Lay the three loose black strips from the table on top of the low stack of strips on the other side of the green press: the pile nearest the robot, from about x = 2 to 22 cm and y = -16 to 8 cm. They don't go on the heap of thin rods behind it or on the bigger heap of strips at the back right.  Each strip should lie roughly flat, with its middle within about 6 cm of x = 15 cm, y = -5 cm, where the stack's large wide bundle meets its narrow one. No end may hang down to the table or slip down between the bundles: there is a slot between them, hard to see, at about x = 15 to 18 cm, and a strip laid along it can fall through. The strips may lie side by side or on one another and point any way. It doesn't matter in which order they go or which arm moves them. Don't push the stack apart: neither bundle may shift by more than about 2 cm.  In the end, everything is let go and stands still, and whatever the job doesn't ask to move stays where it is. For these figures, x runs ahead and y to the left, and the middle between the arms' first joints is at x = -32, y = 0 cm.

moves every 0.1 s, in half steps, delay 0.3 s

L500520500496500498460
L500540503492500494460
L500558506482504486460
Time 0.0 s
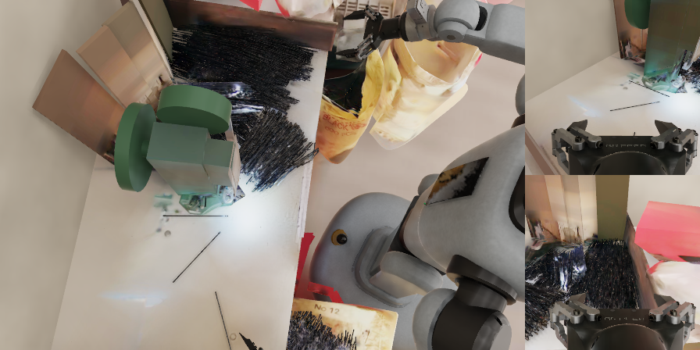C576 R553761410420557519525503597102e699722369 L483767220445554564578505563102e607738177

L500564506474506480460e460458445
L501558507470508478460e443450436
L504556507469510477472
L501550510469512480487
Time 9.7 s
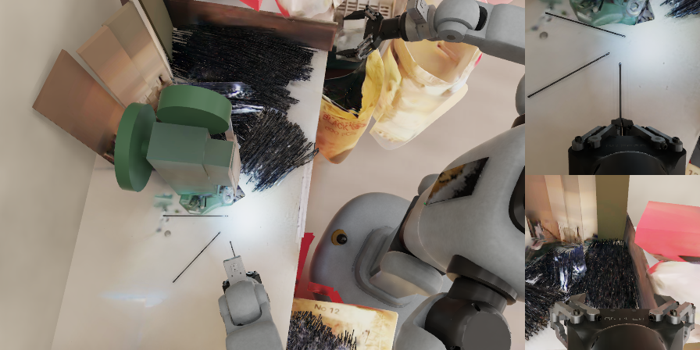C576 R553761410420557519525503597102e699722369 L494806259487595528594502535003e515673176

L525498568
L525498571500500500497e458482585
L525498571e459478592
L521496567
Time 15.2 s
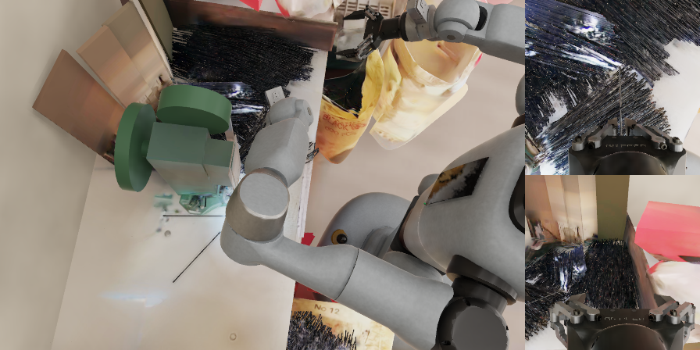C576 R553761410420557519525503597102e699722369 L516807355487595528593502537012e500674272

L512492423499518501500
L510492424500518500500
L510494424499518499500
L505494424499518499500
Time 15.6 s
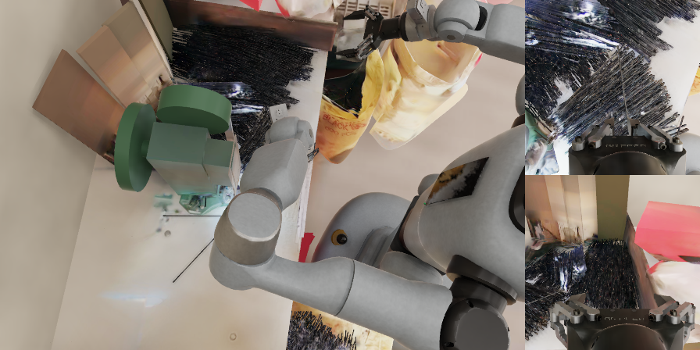C576 R553761410420557519525503597102e699722369 L517804342490595529597503526021e497668262

L502496424499520499500e500458460
L495496422499520499500e502456463
L492496424499520501500
L486498424499520501500
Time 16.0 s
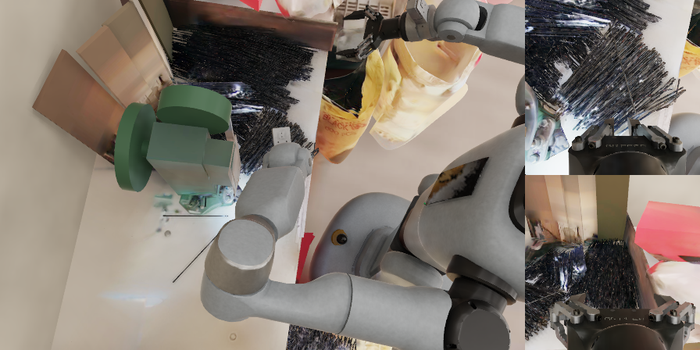C576 R553761410420557519525503597102e699722369 L518803328494595530599502512021e495663252

L488500426499520499500
L478500429500520500500
L473500430500520500500
L470500433499520499500e505474463
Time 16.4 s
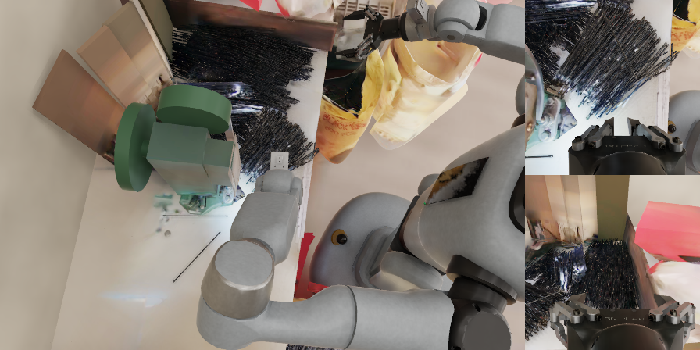C576 R553761410420557519525503597102e699722369 L515803313498595530600503497021e495657244

L464502435499520499500
L454504439500518500500
L447504440500518503500
L444504445500518503500
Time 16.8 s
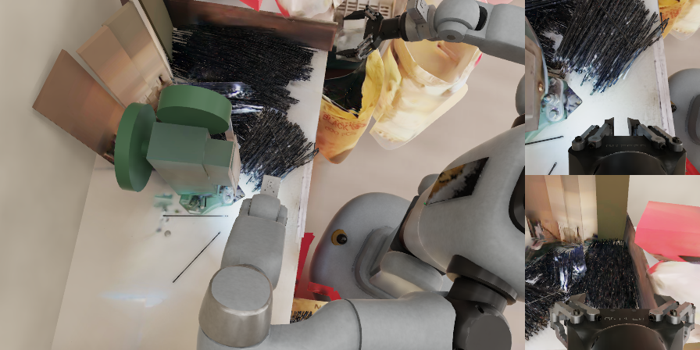C576 R553761410420557519525503597102e699722369 L510803299504595530598502481021e496652235

L442504450500518500500
L435506453500518500500e500506473
L432508456500518503500e499510474
L432510462500516503500
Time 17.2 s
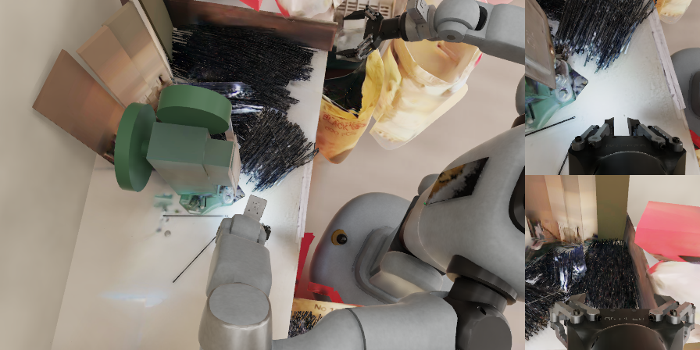C576 R553761410420557519525503597102e699722369 L501804288509595529594502466021e497650230

L434512462499516501500
L429512464499514501500
L427514466500514500500
L425514470500514500500
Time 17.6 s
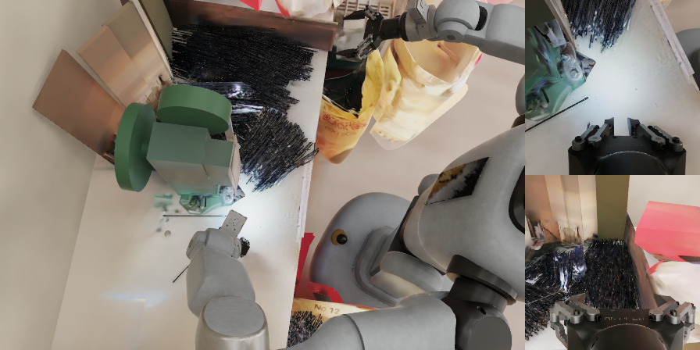C576 R553761410420557519525503597102e699722369 L489806280512595528588502453021e496652227

L425514473500514503500
L450510483500508503500e495522497
L458510486499506501500e495524497
L462510491500508500500
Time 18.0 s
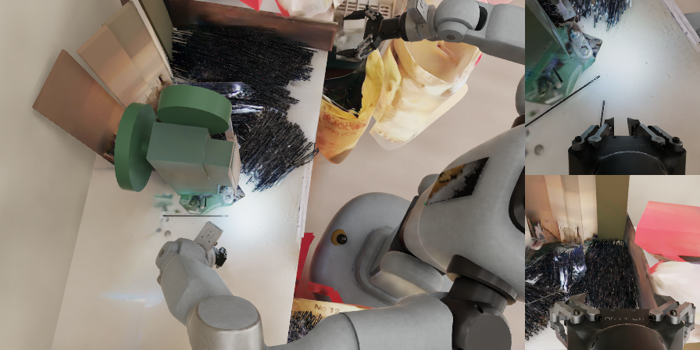C576 R553761410420557519525503597102e699722369 L475808274516595527583502444021e495656228

L457510490500508503500
L468508494
L478510496500504500500
L483510496
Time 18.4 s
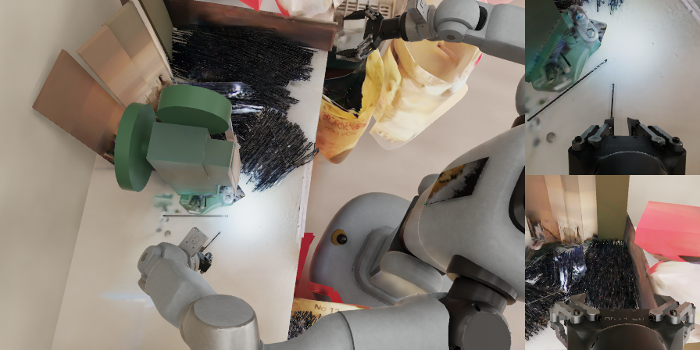C576 R553761410420557519525503597102e699722369 L467811272517595525579502439021e494661228

L483510496
L487506498500502500500
L489506499
L489506499500502500500
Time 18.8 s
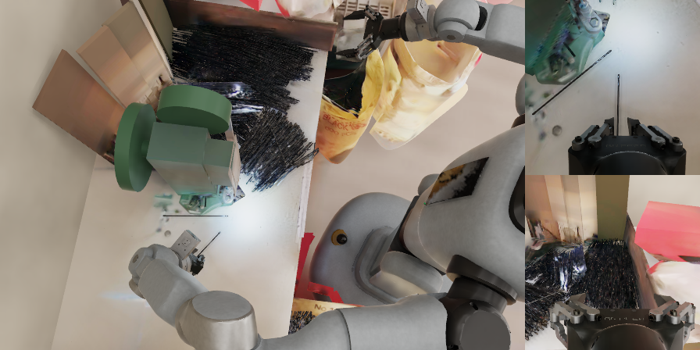C576 R553761410420557519525503597102e699722369 L463813270517595525578502437021e493664230

L490506498
L490506498500502500500
L494504500
hold
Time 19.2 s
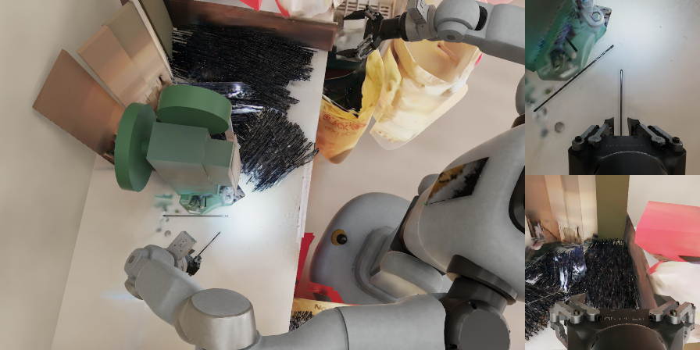C576 R553761410420557519525503597102e699722369 L460814270517595525577502436021e493666231

hold
hold
hold
L501508499
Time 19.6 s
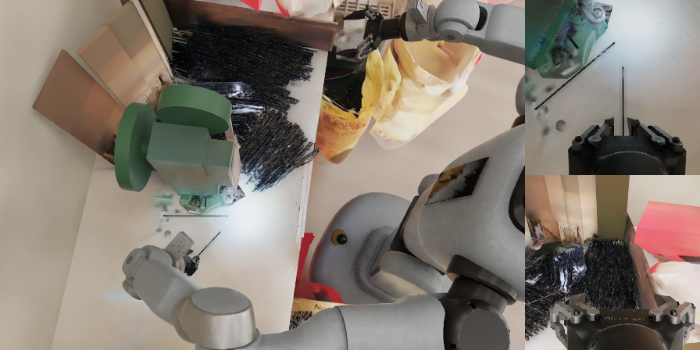C576 R553761410420557519525503597102e699722369 L459815270518595524577502436021e493667231

L503516497
L504518496
L503516497
L500512500
L499508501
L497506503
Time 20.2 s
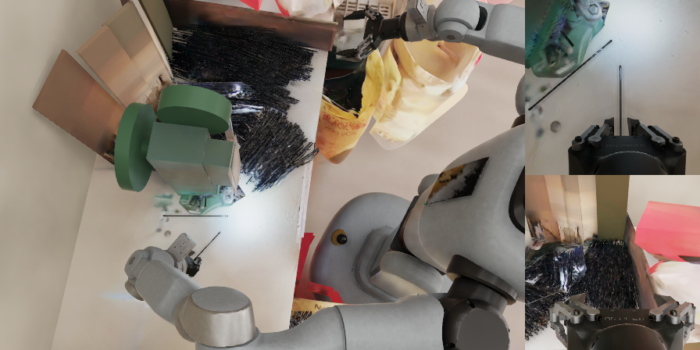C576 R553761410420557519525503597102e699722369 L460817269518595524576502435021e492669232

L497506503
L499506501500502500494
L500506500500502500494
L501506499500500500492
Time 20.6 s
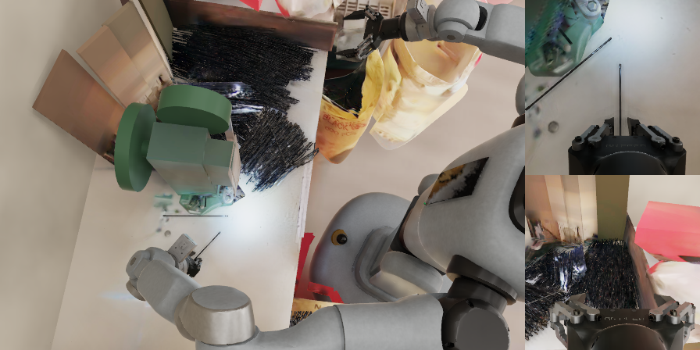C576 R553761410420557519525503597102e699722369 L460819269518595524576502435021e492670232

L504506496500500500495
L504506496500500500485
L506506495499500499487
L506504495499498499494
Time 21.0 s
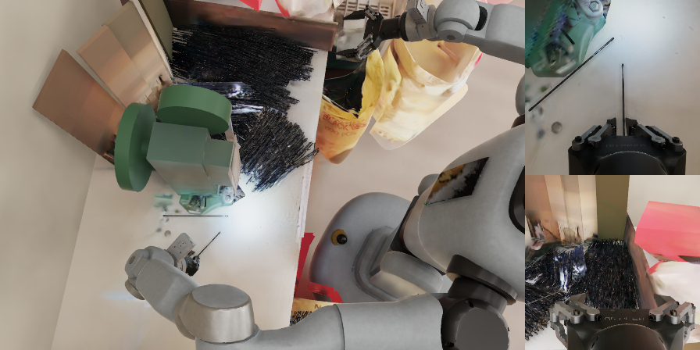C576 R553761410420557519525503597102e699722369 L459819270518595525576503435014e492670233

L504504496
L504504496
L504504496
L504494496
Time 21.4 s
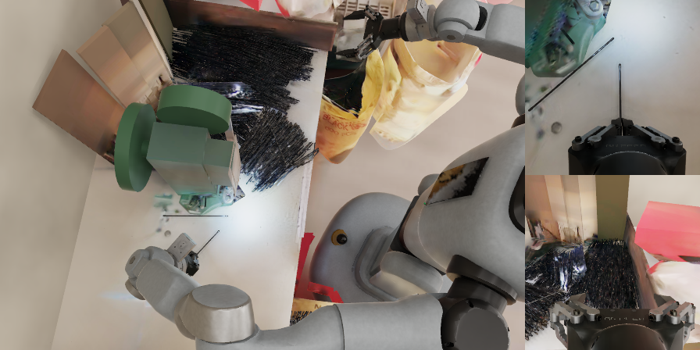C576 R553761410420557519525503597102e699722369 L459819270518595525576503435003e492671232

L504484496
L502460496
L494442500
L494460502
L499486501
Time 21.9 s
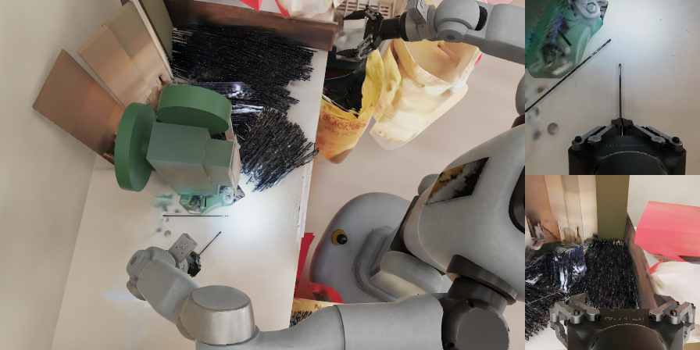C576 R553761410420557519525503597102e699722369 L461818269518595524576502435003e492669232

hold
hold
hold
hold
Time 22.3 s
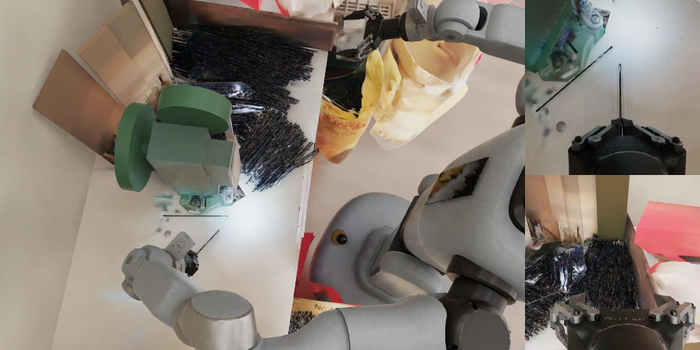C576 R553761410420557519525503597102e699722369 L460812270518595524576502435003e493664230

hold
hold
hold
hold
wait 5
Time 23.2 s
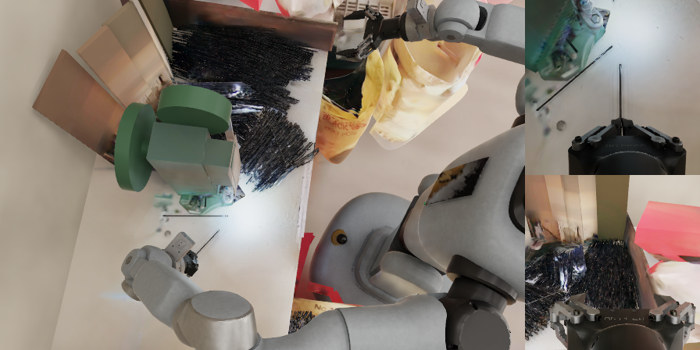C576 R553761410420557519525503597102e699722369 L460811269518595524576502435001e493664230

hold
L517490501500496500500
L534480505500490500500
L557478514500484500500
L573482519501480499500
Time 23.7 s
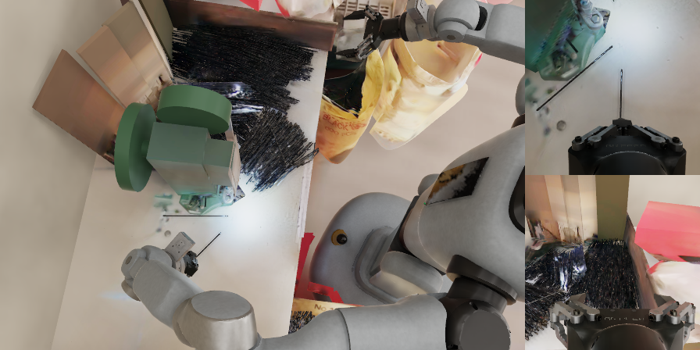C576 R553761410420557519525503597102e699722369 L460811269518595524577502436000e493663229

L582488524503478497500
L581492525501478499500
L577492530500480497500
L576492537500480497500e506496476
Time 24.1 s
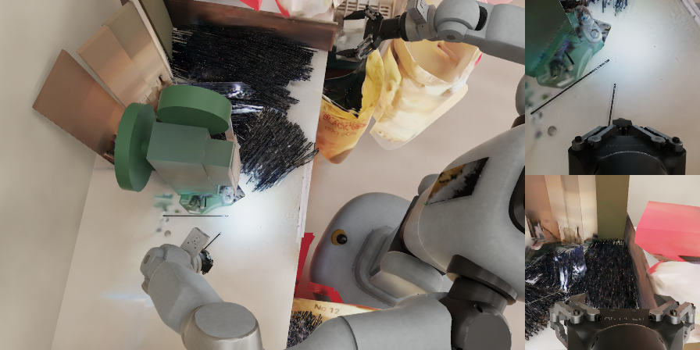C576 R553761410420557519525503597102e699722369 L470807271513596526584503446000e495657225

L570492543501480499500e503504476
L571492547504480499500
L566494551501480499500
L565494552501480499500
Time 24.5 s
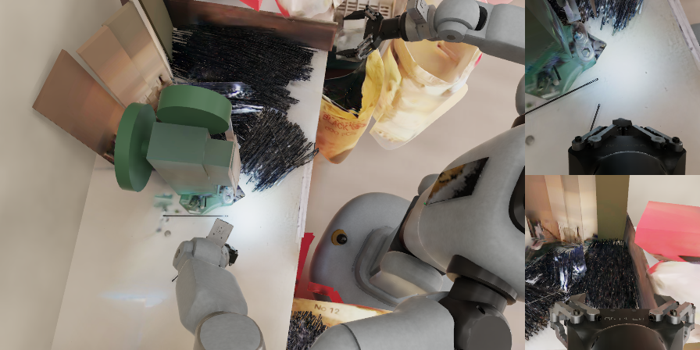C576 R553761410420557519525503597102e699722369 L484806276509596527592502461000e496654221

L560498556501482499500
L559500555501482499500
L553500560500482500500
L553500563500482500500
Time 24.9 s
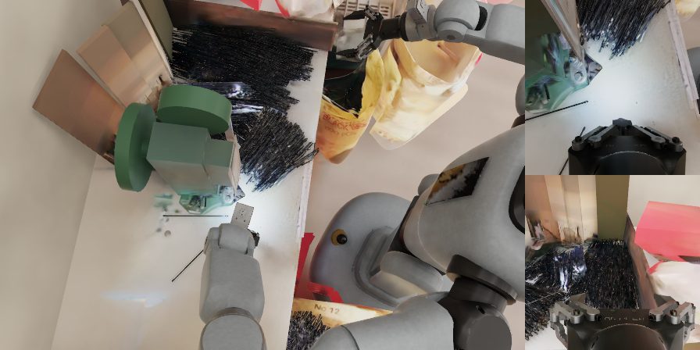C576 R553761410420557519525503597102e699722369 L496805286505595529597503476000e496655221

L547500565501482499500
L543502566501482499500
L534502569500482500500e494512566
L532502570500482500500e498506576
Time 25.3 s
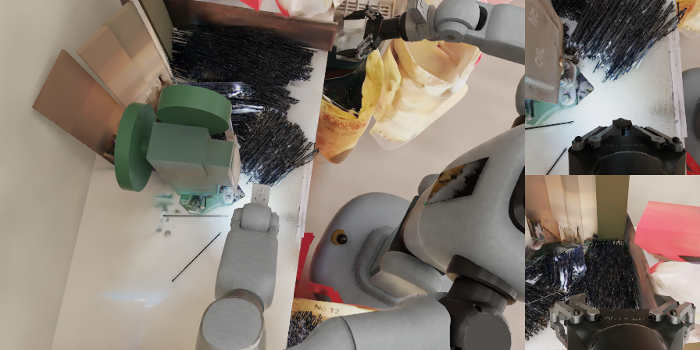C576 R553761410420557519525503597102e699722369 L506805298500595530599503490000e495659227

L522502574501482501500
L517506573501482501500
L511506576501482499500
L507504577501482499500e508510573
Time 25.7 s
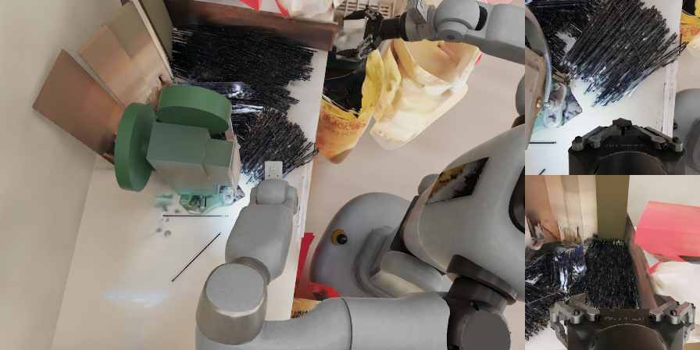C576 R553761410420557519525503597102e699722369 L514805311496596529600502504000e494662238

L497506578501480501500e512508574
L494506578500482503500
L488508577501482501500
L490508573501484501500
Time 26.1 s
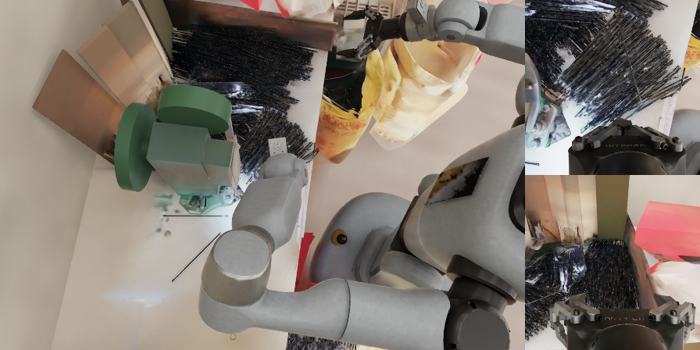C576 R553761410420557519525503597102e699722369 L517806326494596529598501518000e494665251

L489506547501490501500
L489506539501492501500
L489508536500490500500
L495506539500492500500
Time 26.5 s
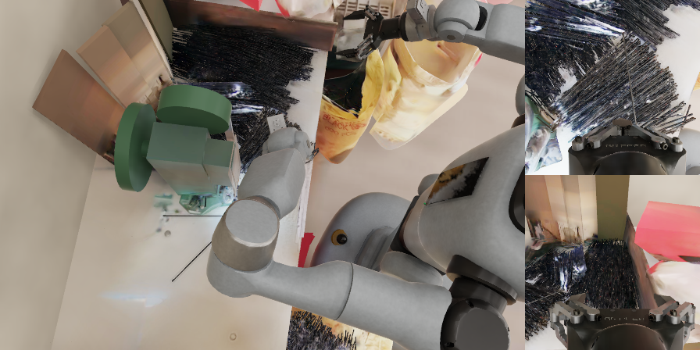C576 R553761410420557519525503597102e699722369 L516807340490595528596502528000e497669262

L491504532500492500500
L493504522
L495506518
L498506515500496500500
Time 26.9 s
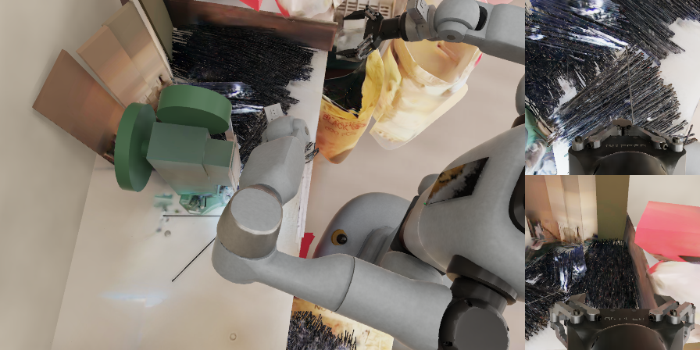C576 R553761410420557519525503597102e699722369 L515808346488595527594502534000e498672266

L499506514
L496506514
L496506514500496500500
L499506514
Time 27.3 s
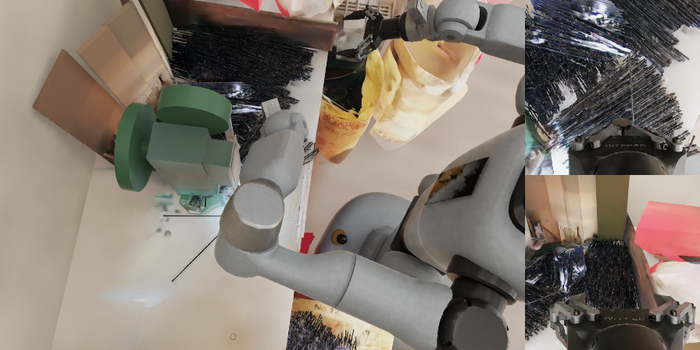C576 R553761410420557519525503597102e699722369 L514809349487596527593502536000e499673269

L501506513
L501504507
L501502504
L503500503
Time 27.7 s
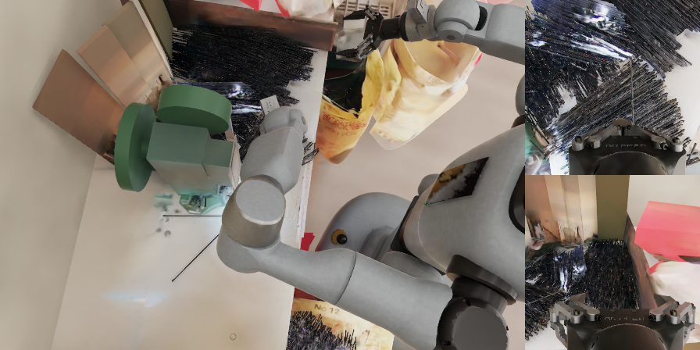C576 R553761410420557519525503597102e699722369 L513810351487596526593503538000e500674270

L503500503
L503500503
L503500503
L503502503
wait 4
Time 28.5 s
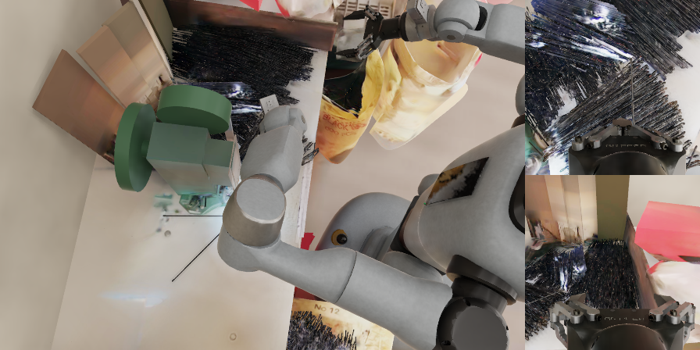C576 R553761410420557519525503597102e699722369 L513810352487596526593502538000e500675270

L505492482500504500522
L509482465500508500522
L511480443500514500518
L513484430500518500506
L515490423500520500500
L516492424500520500500
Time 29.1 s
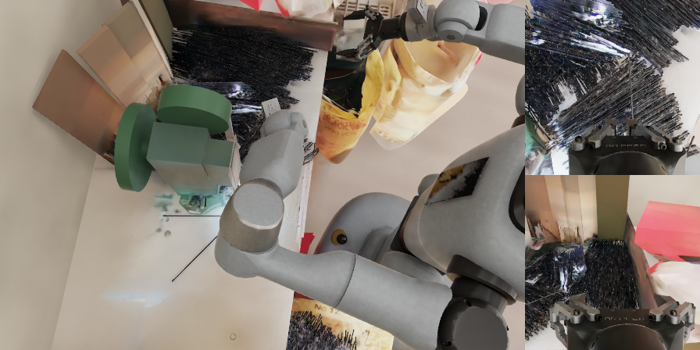C576 R553761410420557519525503597102e699722369 L514808348488595527594502534018e499672267

L512494423499520499500
L509494423499520499500
L501494422500520500500
L501494422500522500500e501460462
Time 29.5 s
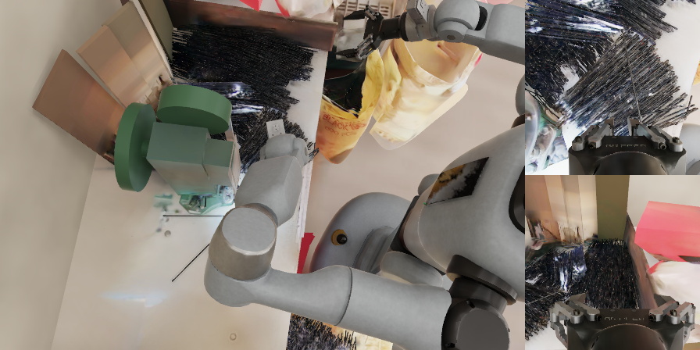C576 R553761410420557519525503597102e699722369 L515806334491595529598502521021e496667257

L498496422499522499500e504458465
L492496424499522501500
L484500424499522501500
L483500427499522499500
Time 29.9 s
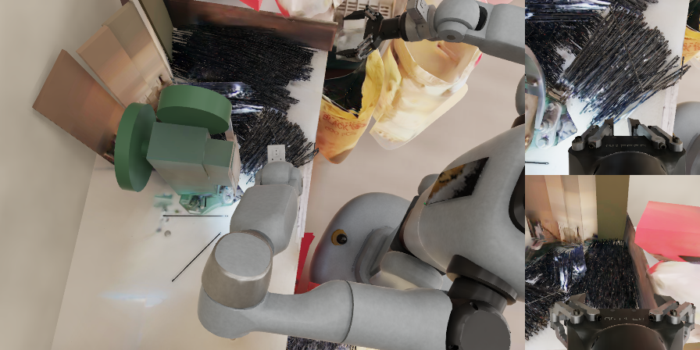C576 R553761410420557519525503597102e699722369 L515805318496595530600502505021e495661247

L473500427499522499500
L468500430500522500500
L460500434500522500500
L456502438499522501500
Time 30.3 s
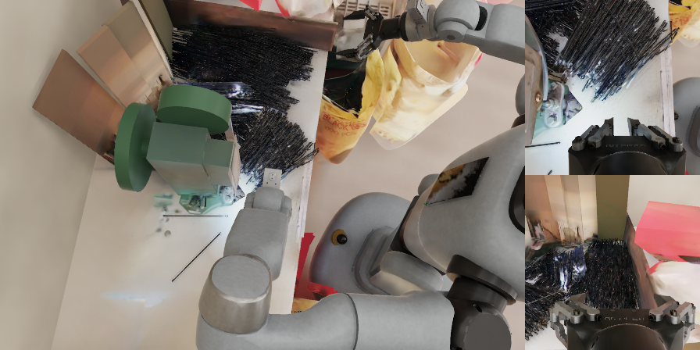C576 R553761410420557519525503597102e699722369 L511805304501595530599502488021e495655239

L445502444500522503500
L444504445501522501500e502498463
L437506449500520500500e501504467
L435506453499518501500
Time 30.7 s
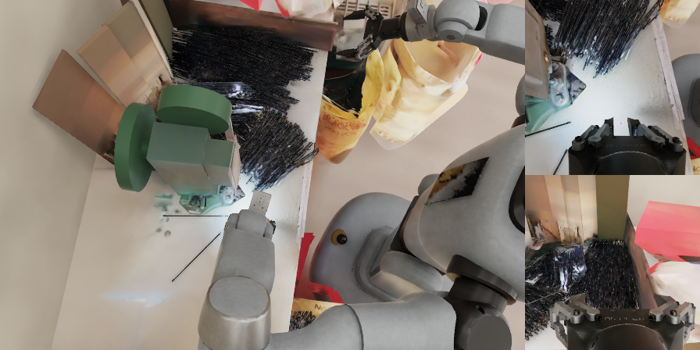C576 R553761410420557519525503597102e699722369 L504806291507595529596502471021e496652232

L429506459500518503500
L429508459499518501500
L424512463499518501500
L426512467500518503500e493526493
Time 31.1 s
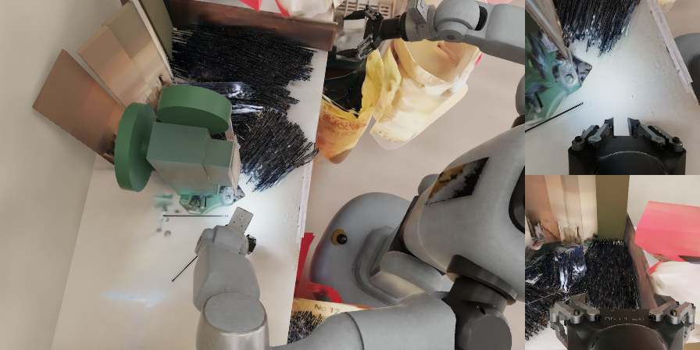C576 R553761410420557519525503597102e699722369 L493806282512595528590502456021e496652228

L424512468500516503500e492530494
L428512476500514500500
L450508488500510500500
L455508492500508503500
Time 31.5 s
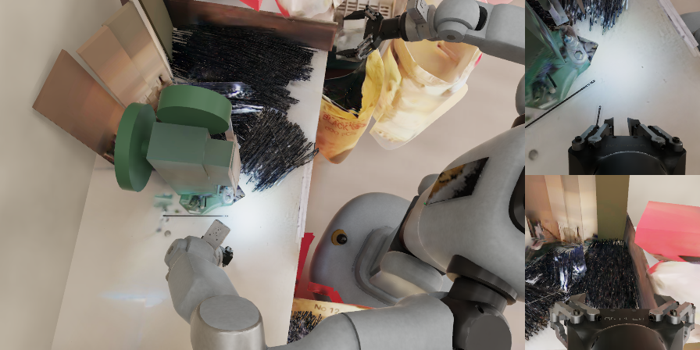C576 R553761410420557519525503597102e699722369 L479809275515595526583502444021e495655228

L460508490500510500500
L458510489499508501500
L464506492500506503500
L476508494
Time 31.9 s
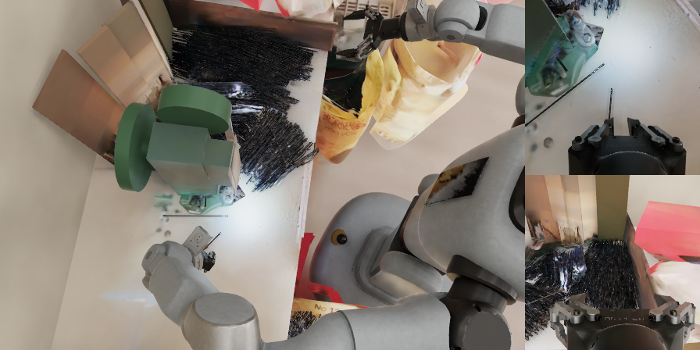C576 R553761410420557519525503597102e699722369 L469810272518595525579502438021e494660229

L481510493500504500500
L485510495
L485506498
L487506498500504500500
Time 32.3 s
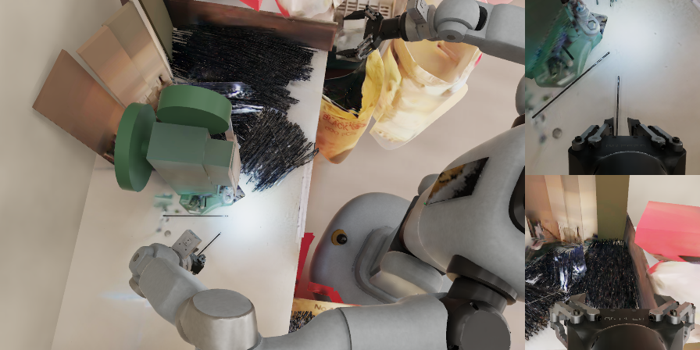C576 R553761410420557519525503597102e699722369 L463812271518595525576502435021e493663230

L490506498
L490506498
L490506498
L493504498
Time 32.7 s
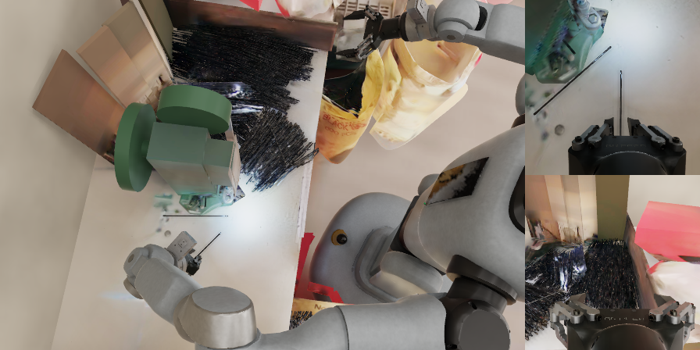C576 R553761410420557519525503597102e699722369 L461814270518595524575502434021e493666232

hold
hold
hold
hold
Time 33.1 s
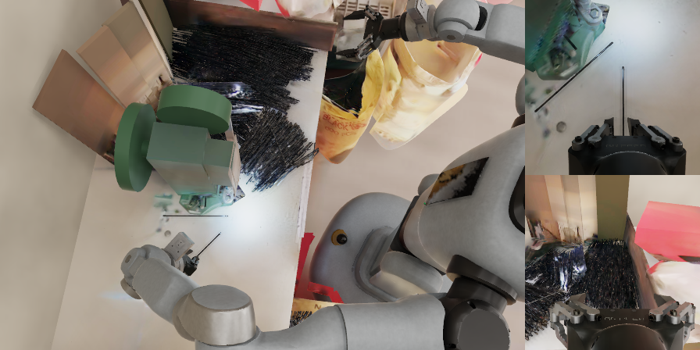C576 R553761410420557519525503597102e699722369 L459815270518595524575503433021e493667232

L501504499500502500500
L503508497
L503512497
L501508499
L500508497
L499508499
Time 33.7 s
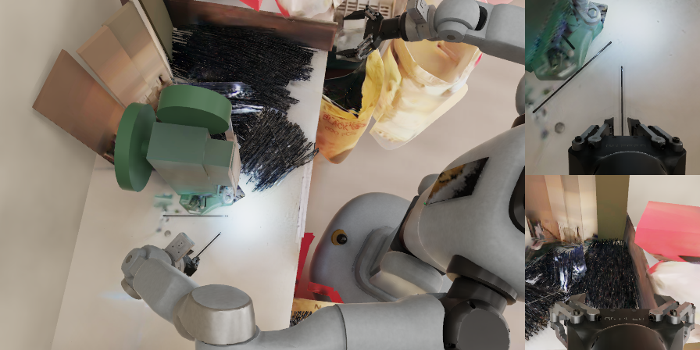C576 R553761410420557519525503597102e699722369 L459816270519595524574502433021e493668232

L500512497
L500506500
L500504500
L499504501
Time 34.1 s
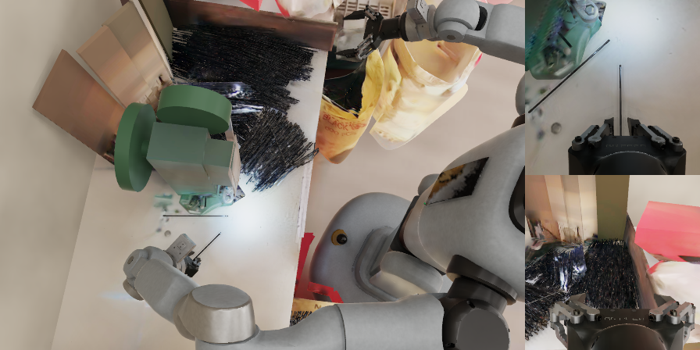C576 R553761410420557519525503597102e699722369 L460817269519595524574502433021e492669233

L499506501
L499506501
L497506500
L497506500
